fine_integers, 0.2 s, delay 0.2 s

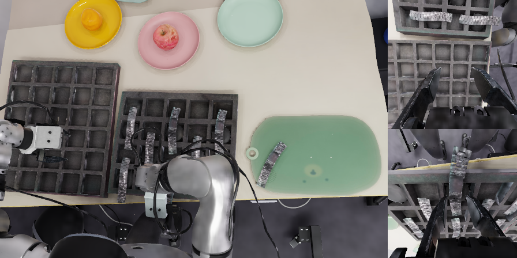R 197 -5 45, 1 -1 -100, 6 100 -1, 36. L 276 254 126, -1 -34 -94, -100 0 1, 58. Camera 147 -203 867, 22 16 -96, 2 -99 -16
19665,-507,4482,961,31287,-179,3585,27619,25365,12551,20289,-20274,3424,5799

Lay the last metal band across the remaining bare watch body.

19912,-1170,6370,1395,31239,-238,3703,27631,25342,12550,20295,-20263,3435,5819
